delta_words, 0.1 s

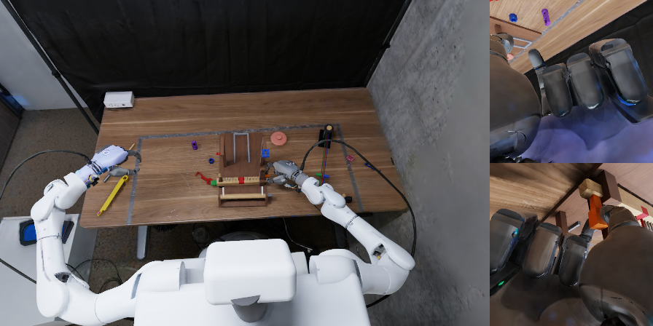R 103 1231 610, -47 88 2, 5 5 -100, 11, tips -56 -156 233, -54 -174 233, -27 -148 136, -6 -149 133, 15 -156 127. L -408 1031 560, 37 91 20, 10 -25 96, 21, tips -53 156 228, -51 185 228, -23 156 128, -5 159 123, 14 165 116. Camera 1304, 0 87 48, 100 0 0

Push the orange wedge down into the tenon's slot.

R down 8 near 2 tipaway 0 close 11t500500500m500500500 L right 0 open 3t500500500i500499500r500500500
